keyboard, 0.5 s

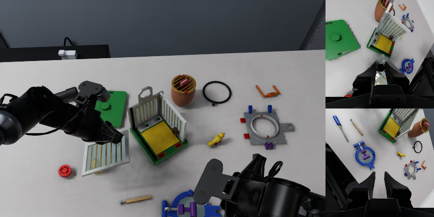R 136 574 200, -13 91 39, 47 -29 84, 25. L -121 603 356, 54 82 21, 76 -36 -54, 20. Camera 719, 0 81 59, 100 0 0

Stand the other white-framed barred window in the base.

R> a16 r13 i6 q8 l1 L> d50 r5 s24 k5 e2 l5 x20
